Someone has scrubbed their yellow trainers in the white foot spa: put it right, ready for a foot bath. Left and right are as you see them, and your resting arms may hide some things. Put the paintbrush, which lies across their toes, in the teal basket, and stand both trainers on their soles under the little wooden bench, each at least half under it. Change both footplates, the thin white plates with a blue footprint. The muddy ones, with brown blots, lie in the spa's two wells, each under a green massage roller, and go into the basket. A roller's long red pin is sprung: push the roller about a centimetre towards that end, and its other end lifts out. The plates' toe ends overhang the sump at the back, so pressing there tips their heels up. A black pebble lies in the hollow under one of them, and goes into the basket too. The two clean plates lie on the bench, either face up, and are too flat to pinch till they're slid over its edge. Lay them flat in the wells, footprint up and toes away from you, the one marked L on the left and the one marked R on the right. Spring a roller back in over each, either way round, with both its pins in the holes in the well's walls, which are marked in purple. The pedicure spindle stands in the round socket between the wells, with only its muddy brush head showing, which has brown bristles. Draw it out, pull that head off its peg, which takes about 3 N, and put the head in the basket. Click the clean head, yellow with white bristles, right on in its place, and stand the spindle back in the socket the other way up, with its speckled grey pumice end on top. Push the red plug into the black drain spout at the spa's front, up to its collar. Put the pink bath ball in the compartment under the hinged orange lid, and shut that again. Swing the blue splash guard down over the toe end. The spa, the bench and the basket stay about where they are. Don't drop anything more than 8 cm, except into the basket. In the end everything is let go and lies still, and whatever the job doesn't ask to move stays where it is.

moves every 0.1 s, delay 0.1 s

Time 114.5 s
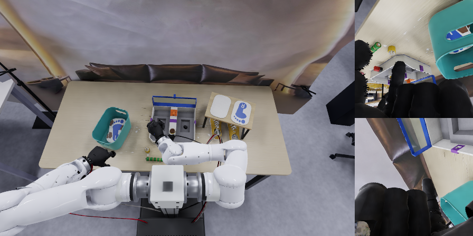C560 R476769389504582557540551424058e575738337 L410774337541591489525500597039e375668262

R522502499501503501500
R522502499501503501505
R529501500502504502505
R537504500502505502500
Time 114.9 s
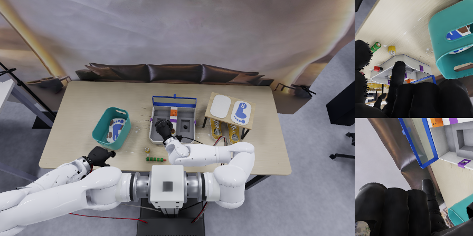C560 R488769390506581559534554423061e583737333 L410774337541591489525500597039e375668262

R522503499501503501500e515500486
R522503500501503501500e514500485
R529501501501504503500
R538503501501506503500
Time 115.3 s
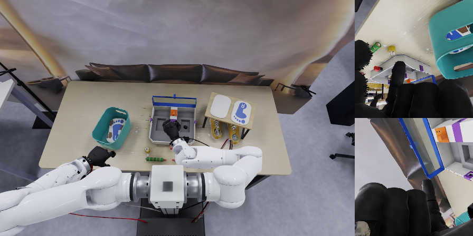C560 R499770390507580560529556423062e591735327 L410774337541591489525500597039e375668262

R523502500501504502500
R522502500502503502500
R529501501502504503500
R538503501502505503500e519494475
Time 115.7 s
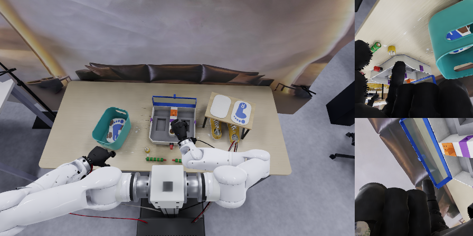C560 R510771391507579561522559422062e598732322 L410774337541591489525500597039e375668262

R523502500501503502500e511500480
R524504500500504502500
R529502501501505503500
R538503502502506503500
